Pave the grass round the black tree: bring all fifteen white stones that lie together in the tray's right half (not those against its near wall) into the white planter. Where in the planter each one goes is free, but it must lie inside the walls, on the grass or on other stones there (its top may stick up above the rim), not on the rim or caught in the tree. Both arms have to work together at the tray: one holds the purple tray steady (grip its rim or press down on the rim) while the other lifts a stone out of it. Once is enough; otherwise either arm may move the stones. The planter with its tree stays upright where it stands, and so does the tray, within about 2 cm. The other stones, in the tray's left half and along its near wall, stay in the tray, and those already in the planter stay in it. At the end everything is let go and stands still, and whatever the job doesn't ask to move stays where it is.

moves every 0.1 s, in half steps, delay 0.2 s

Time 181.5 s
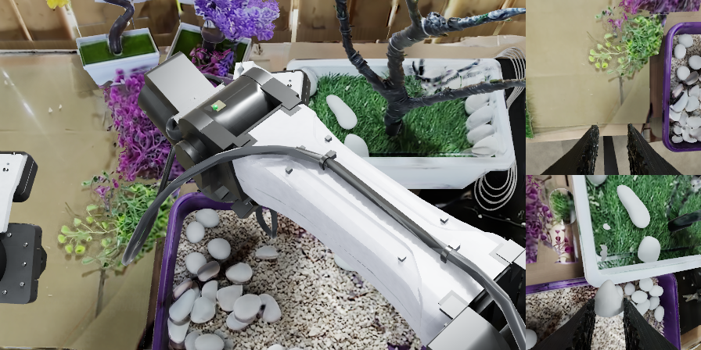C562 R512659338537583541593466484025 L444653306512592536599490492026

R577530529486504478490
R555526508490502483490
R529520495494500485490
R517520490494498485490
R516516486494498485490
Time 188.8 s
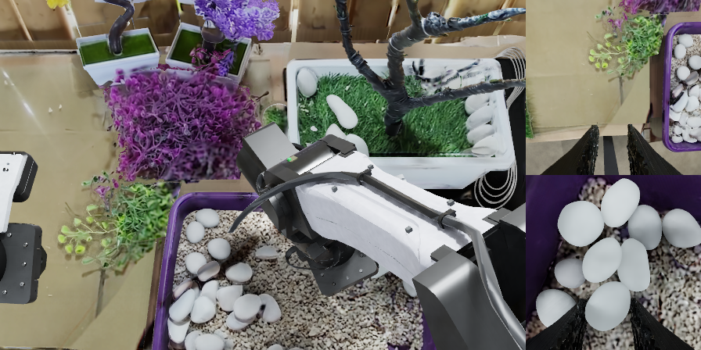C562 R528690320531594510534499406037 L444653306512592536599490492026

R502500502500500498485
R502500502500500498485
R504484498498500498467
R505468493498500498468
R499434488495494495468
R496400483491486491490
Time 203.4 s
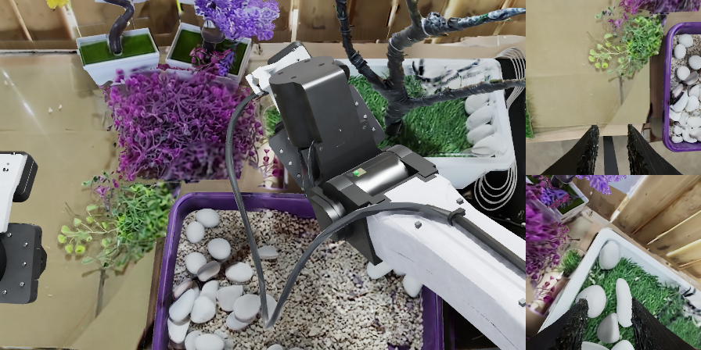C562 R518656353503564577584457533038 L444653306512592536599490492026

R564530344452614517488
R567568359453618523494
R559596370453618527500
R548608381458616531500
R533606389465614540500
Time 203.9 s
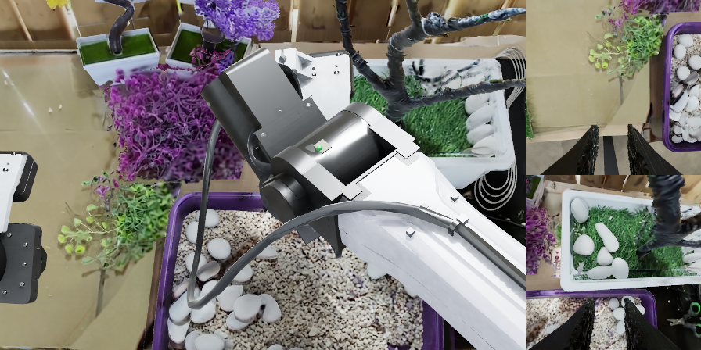C562 R522648334527578556596477486027 L444653306512592536599490492026

R525612402477612546500
R527626410482612548500
R540642416480590532500
R542632434484566520500
R527588457489540511500
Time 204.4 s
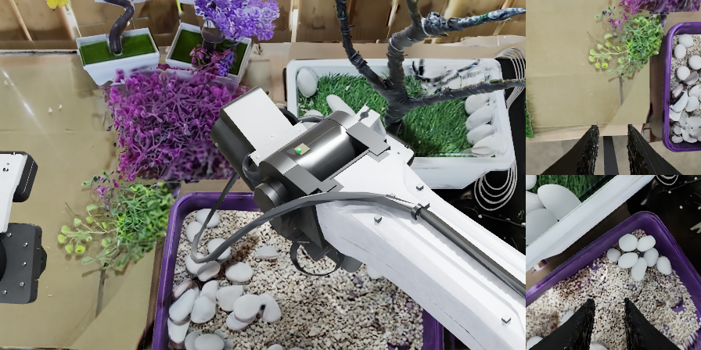C562 R526665320529591529572499431027 L444653306512592536599490492026

R516554470489522505500
R511532475490512501500
R516530470484508498500
R520530466482506496500
R521530462481504494500
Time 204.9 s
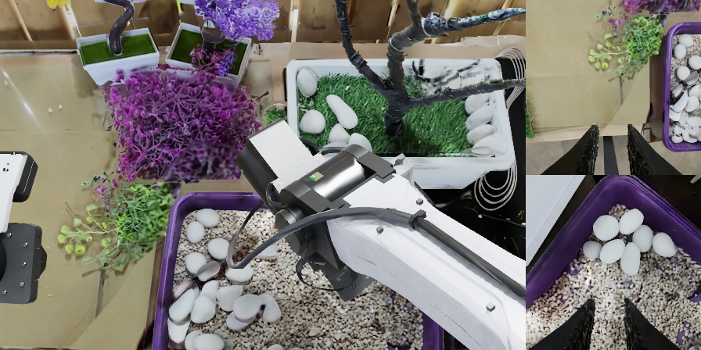C562 R528675318526593525556507417027 L444653306512592536599490492026

R520528464483504494500
R517520472485502492500
R515514478487502492500
R512510483491500495500
R507504489495500495500
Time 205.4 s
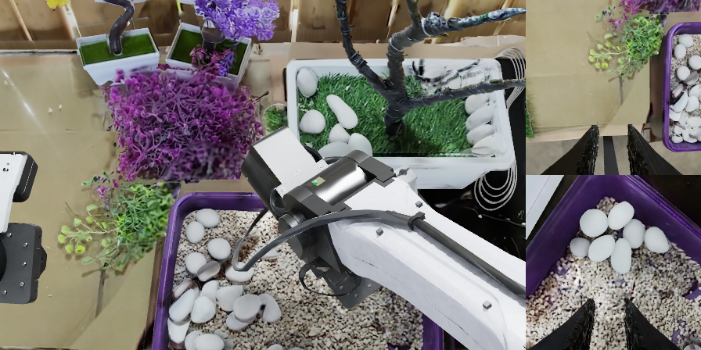C562 R529678315527594520554503416027 L444653306512592536599490492026

R505500495
R502498496
hold
hold
hold
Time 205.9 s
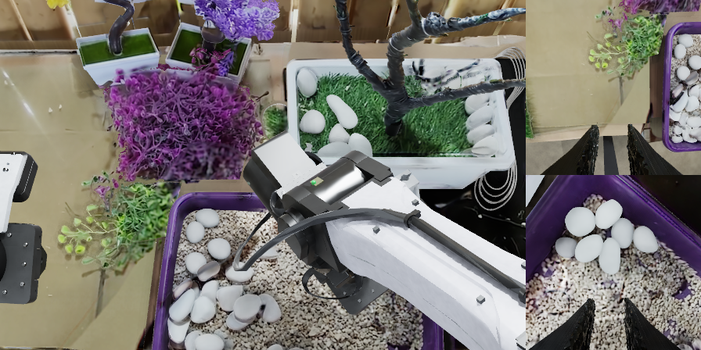C562 R530679313529594517554499416027 L444653306512592536599490492026

hold
R499530512504498502500
R498560520507498505500
R500568518506498503500
R498558520505498505500
R493528523509498505500
R491512521509498505500
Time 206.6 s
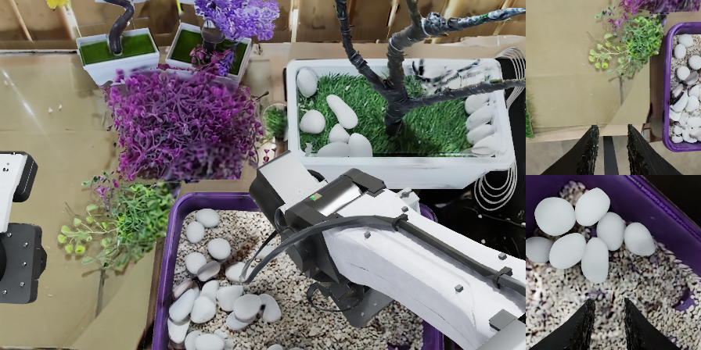C562 R532687311531594514553495415027 L444653306512592536599490492026

R512506534507494505500
R531504546505492505500
R529504542505494505500
R513506530506496503500
R496504518506494503500
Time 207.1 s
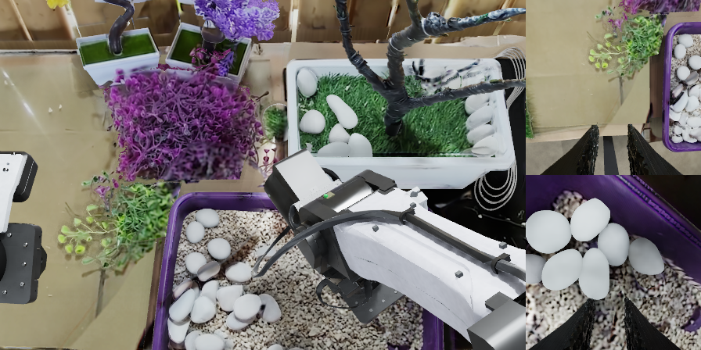C562 R536690314530594514552496414027 L444653306512592536599490492026

R490504515506494503500
R490504515506494503500
R490504515506494503500
R490504515506494503500
R490504515506494503500
R492504513506494503500
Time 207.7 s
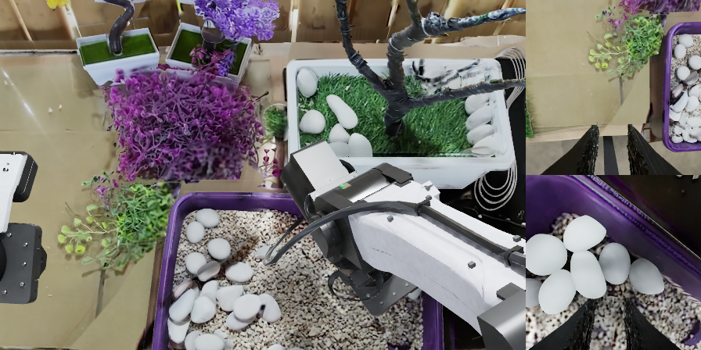C562 R538690315530594514551496414027 L444653306512592536599490492026

R495502509504494502500
R495500505
R498498504
hold
hold
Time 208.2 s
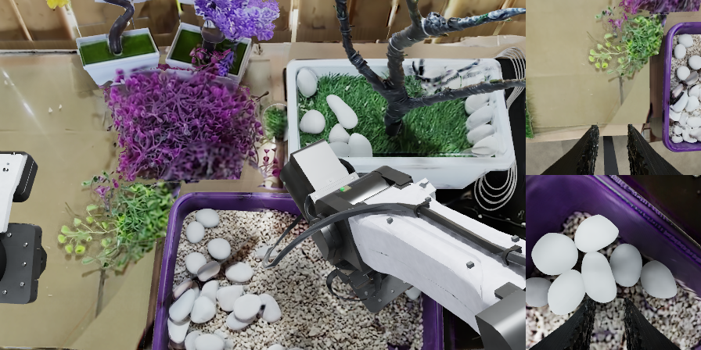C562 R537691317529594517553499415027 L444653306512592536599490492026

hold
hold
R502498504500502500512
R503498510500502500512
R518498520
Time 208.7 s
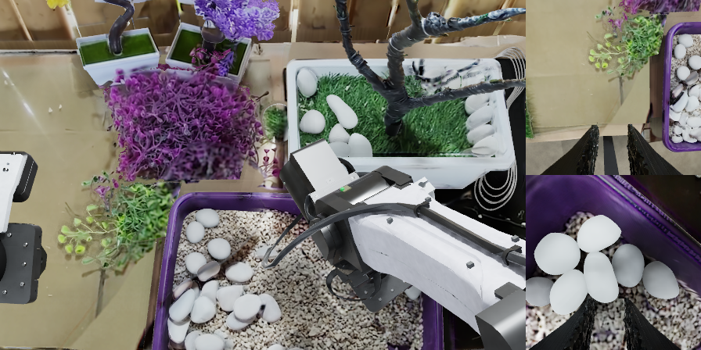C562 R537691317529594517554499416029 L444653306512592536599490492026

R529498530
R527498529
R513496526
R504494519
R502494516
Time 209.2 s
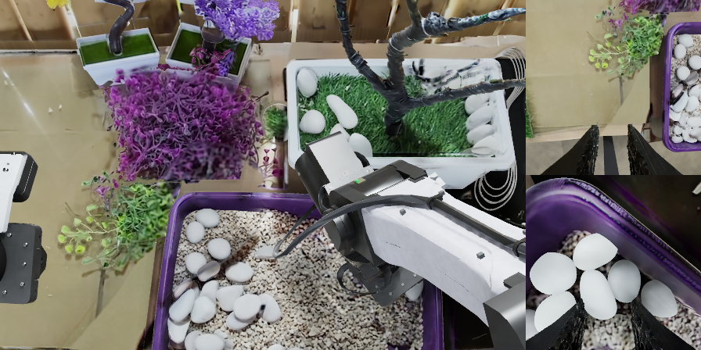C562 R540691319529595516554498416038 L444653306512592536599490492026

R502494516
R502494516
R502496514
R501496510
R501496506
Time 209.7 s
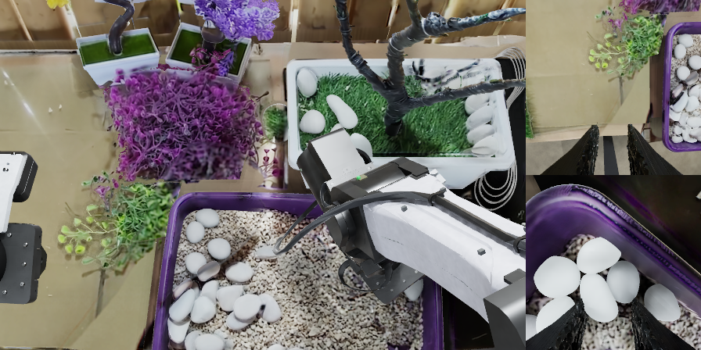C562 R540691320528595516554498416038 L444653306512592536599490492026

R499496506
R500498504
hold
hold
hold
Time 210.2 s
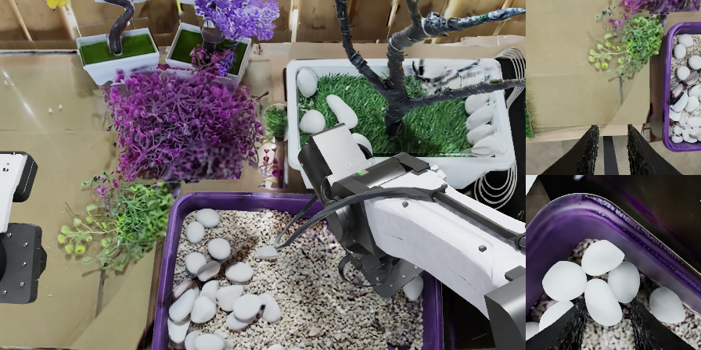C562 R540690321528595517554499416038 L444653306512592536599490492026

R502500500500500498461
R502500500500500498461
R509502495498500496479
R507502493498500498478
R507502493498500498478
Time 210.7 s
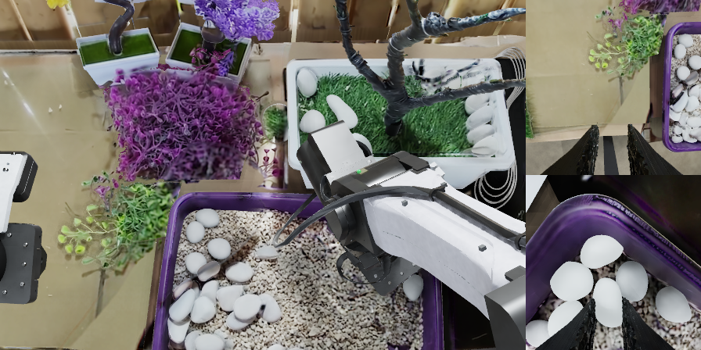C562 R540690322527595518554500416022 L444653306512592536599490492026

R507502493
R507502493
R507502493
R505502493
R505502493
R505502493
R505502493
R505502493
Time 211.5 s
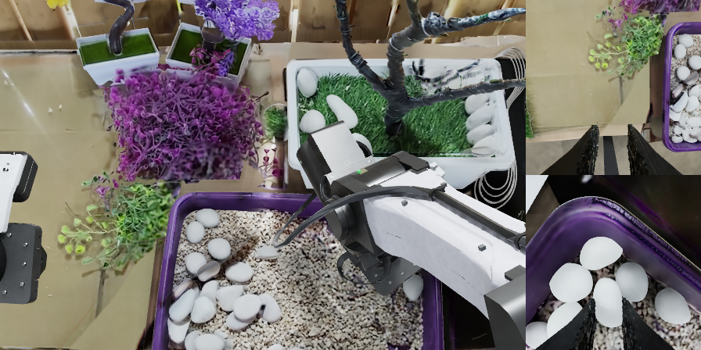C562 R540690322528594518554500416022 L444653306512592536599490492026

R505502493
R505500491
R505500491
R506484485494500497490
R509470479490500497490
R503434472489494491490
R500400468486490484490
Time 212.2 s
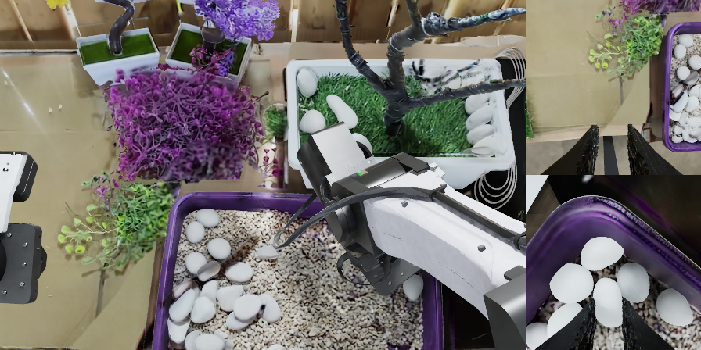C562 R540690322528594519554501416022 L444653306512592536599490492026

R468368480486468468490
R432352500489448458490
R392354528493426453490
R386372541492418445490
R400394567495414437490
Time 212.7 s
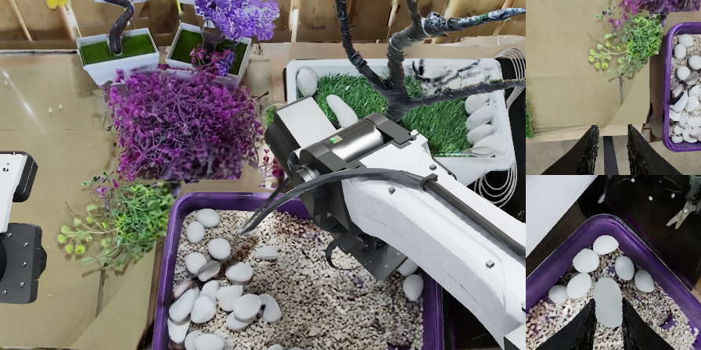C562 R534672322538590519566488425022 L444653306512592536599490492026

R407398592501410436490
R436420635512412449490
R460442669519414462490
R491488650516438480490
R511518632517460496490
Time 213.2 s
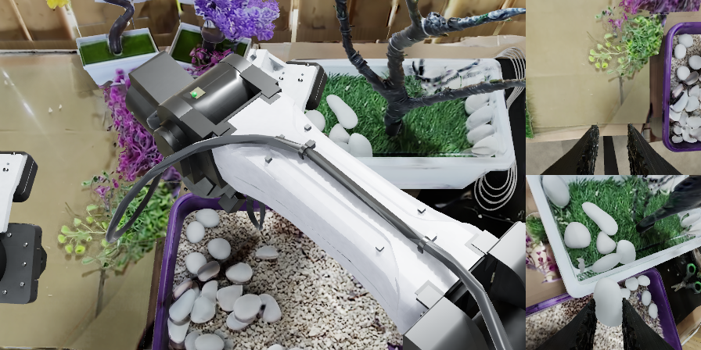C562 R516654338548576544587463468022 L444653306512592536599490492026

R510534584510478501490
R498528550507488505490
R474504537513490512490
R464496530513492514490
R461494526512494516490
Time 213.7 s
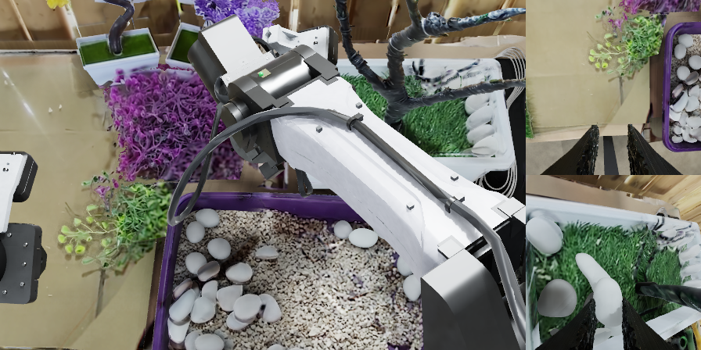C562 R525660353548571551587452485022 L444653306512592536599490492026

R461490524512494516490
R461490524512494516490
R461490522512494516490
R465490520510496515490
R472492515509498511490
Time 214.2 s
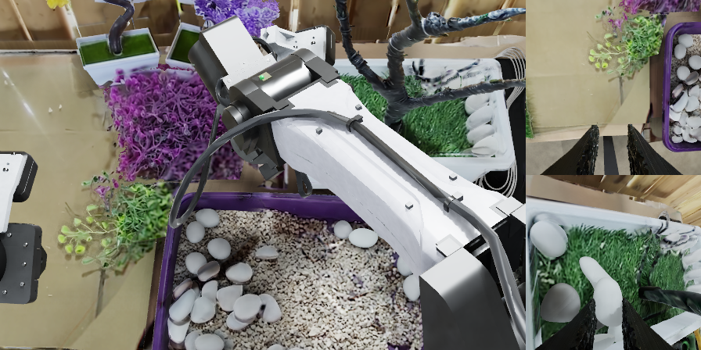C562 R525660354547571552587453486022 L444653306512592536599490492026

R479492512505498509490
R483492508505498507490
R487494505
R492496503
R496498500
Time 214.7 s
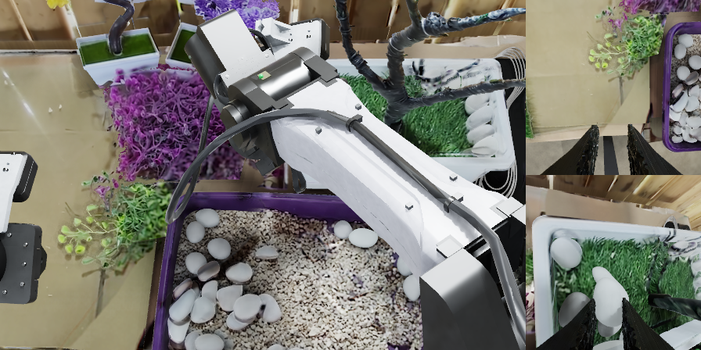C562 R522660356543571555589458485022 L444653306512592536599490492026

hold
hold
hold
R502498498498502498514
R502498498498502498509
R492484479498502498507
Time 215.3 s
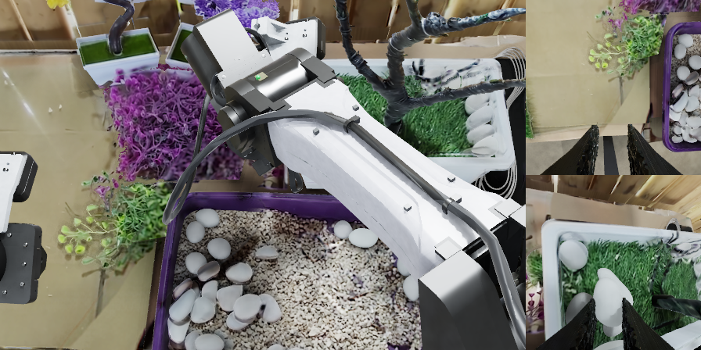C562 R521659356542571556590459485023 L444653306512592536599490492026

R487476458
R462466413509502513500
R446454379523504529500
R472478362541502549494
R498498375557502565494
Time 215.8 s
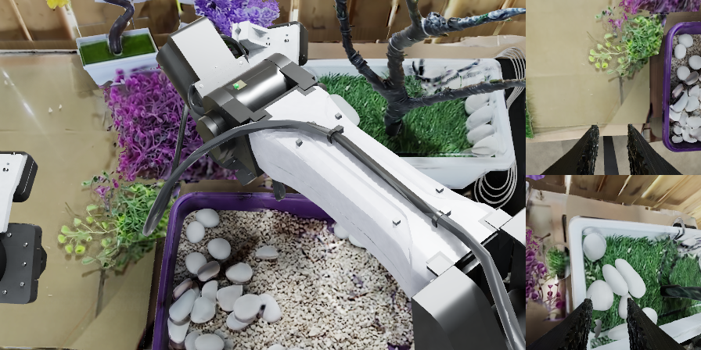C562 R514658350538572558592462487031 L444653306512592536599490492026

R542540414561502565500
R554564454561500563500
R550582482544500541500
R545588497525502523500
R518540518518502516500
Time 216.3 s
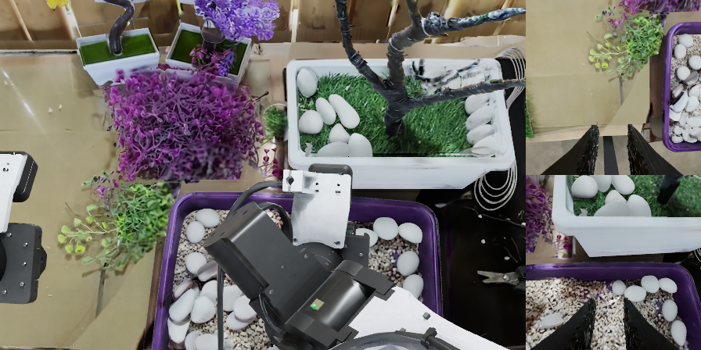C562 R521670322519565573598488485026 L444653306512592536599490492026

R506514521515500512500
R498496516511498509500
R505498509507498505500
R512504501
R514508498
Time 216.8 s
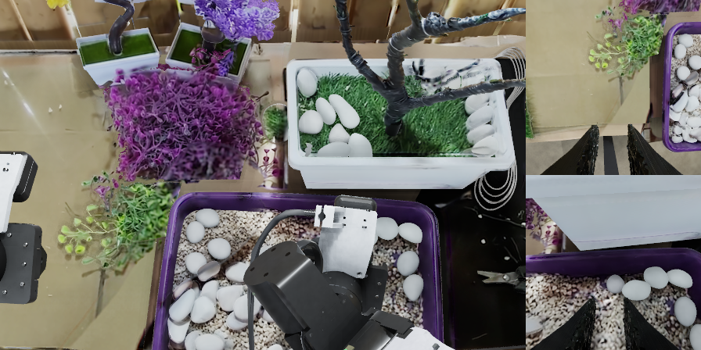C562 R523678323514559579599498484026 L444653306512592536599490492026

R512506497
R506500501
hold
hold
hold
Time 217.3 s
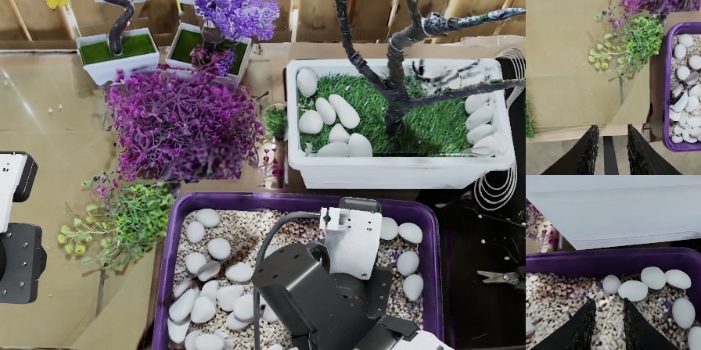C562 R525679323514559579599498484026 L444653306512592536599490492026

hold
hold
hold
hold
hold
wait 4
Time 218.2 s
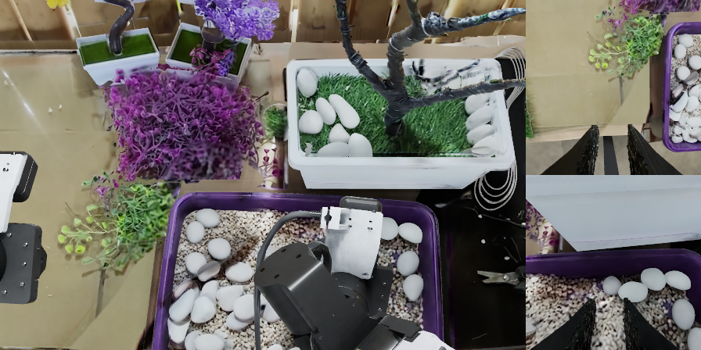C562 R525678323514559580599498484026 L444653306512592536599490492026

R495524511504500504500
R487548525507500509500
R491562523504500504500
R496566516498498500500
R497538508
R497522506500498500500
R497516526
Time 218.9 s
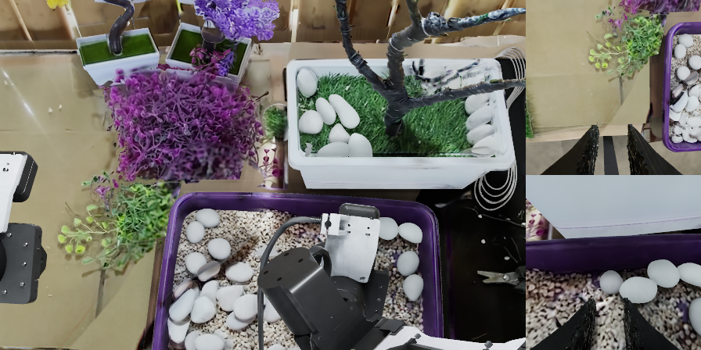C562 R525687325514559580599500483026 L444653306512592536599490492026

R500516550496494496500
R501516544496496496500
R496510534500498498500
R490508517
R486508513
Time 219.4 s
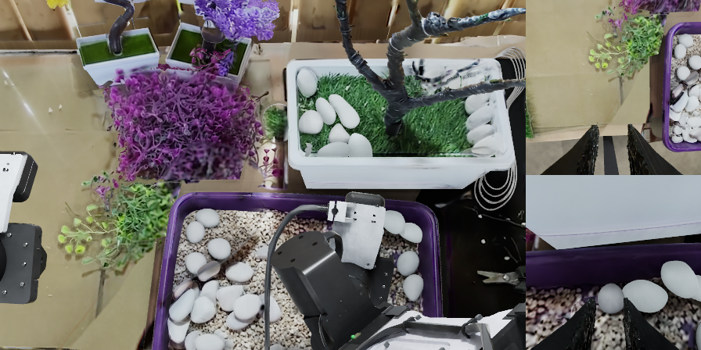C562 R528689330514560579599499483025 L444653306512592536599490492026

R489508511
R489508511
R489508511
R489508511
R489504511
R494506503
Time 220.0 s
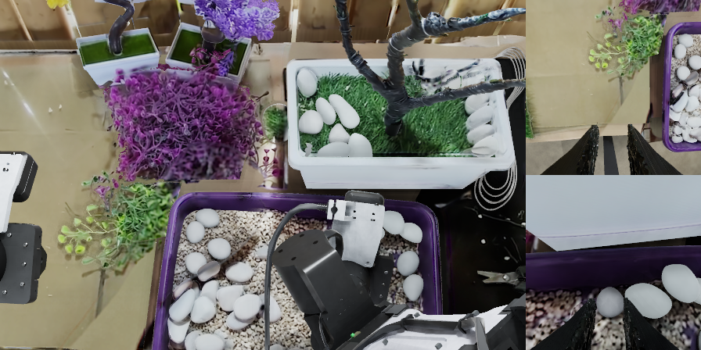C562 R527689330514559580599499483025 L444653306512592536599490492026

R496506500
R498506496
R498506496
R500506496
R502506496
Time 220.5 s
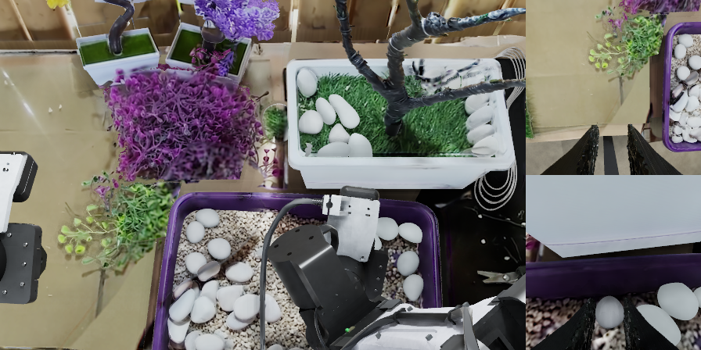C562 R526689332513558580599500483025 L444653306512592536599490492026

R502506496
R500506496
R500506496
R502506496
R502506496
R502506496
R502506496
R502506496
R502506496
R502504496
R502504496
R502504496
R500502496498500500474
R500500498498500500474
R500500498498500500478
R502500498498500500478
R502500498498500500478
hold
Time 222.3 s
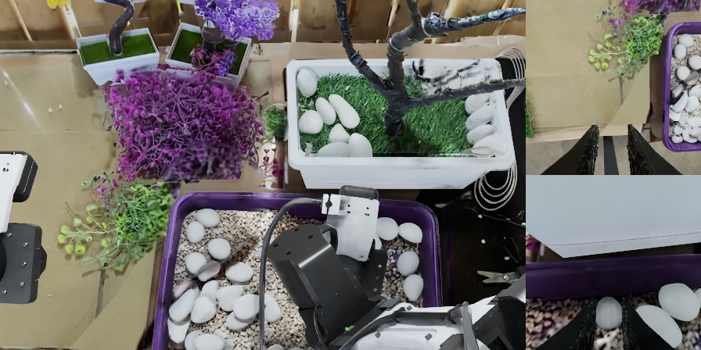C562 R526689332513558580599500484022 L444653306512592536599490492026

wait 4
R501492490
R504482482494500497490
R508458469489502493490
R513432455485502490490
R497398453476500481490
R478368461470500478490
R461352493463494472490
R465356510454488462490
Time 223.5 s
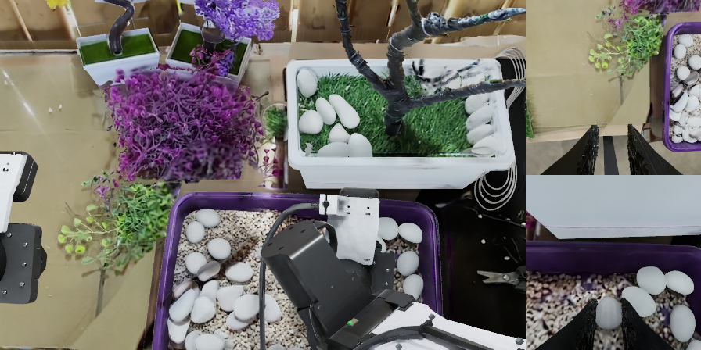C562 R526682326518568571598488487022 L444653306512592536599490492026

R484388552453480456490
R500428587451472452490
R525482598464478464490
R533506596482486480490
R530516558493492491490
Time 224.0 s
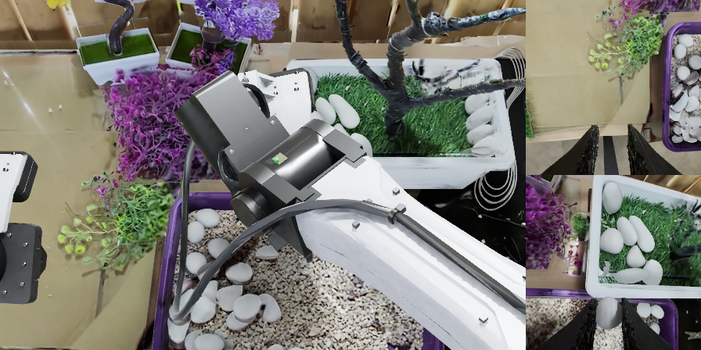C562 R514657341523579557596470503022 L444653306512592536599490492026

R516510538502496498490
R503490527510498501490
R499482522512500503490
R499482522512502503490
R499482522514502504490
